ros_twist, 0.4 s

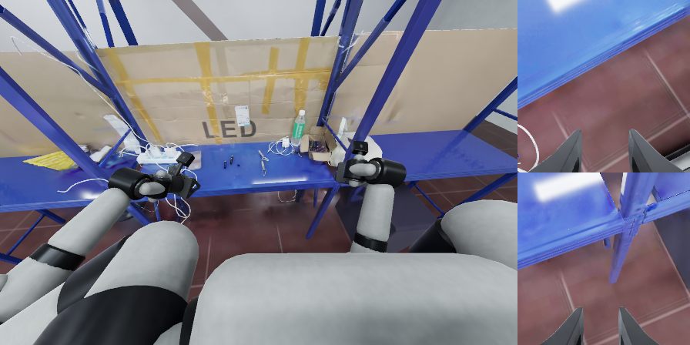R 482 -257 204, 64 -19 -74, -28 -96 0, 20. L 460 307 175, 58 -28 -77, -42 -91 1, 26. Base. Camera 66 62 652, 70 1 -72, 0 -100 -1

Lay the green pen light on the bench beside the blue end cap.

right_twist: {linear: {x: 0.000, y: 0.000, z: 0.000}, angular: {x: 0.00, y: 0.00, z: 0.00}}
right_gripper: {position: 0.021}
left_twist: {linear: {x: 0.000, y: 0.000, z: 0.000}, angular: {x: 0.00, y: 0.00, z: 0.00}}
left_gripper: {position: 0.026}
cmd_vel: {linear: {x: 0.048, y: 0.020}, angular: {z: -0.010}}
